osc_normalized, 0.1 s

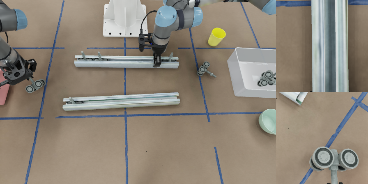R 428 -442 88, -10 -5 -99, 55 -83 -1, 17. L 310 156 25, 0 0 -100, -100 3 0, 54. Camera 853 -6 814, -42 7 -91, 5 100 5

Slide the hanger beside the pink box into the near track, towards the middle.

[-0.104, 0.073, 0.002, -0.083, 0.185, -0.061, 1.00, 0.000, 0.000, 0.000, 0.000, 0.000, 0.000, 0.69]
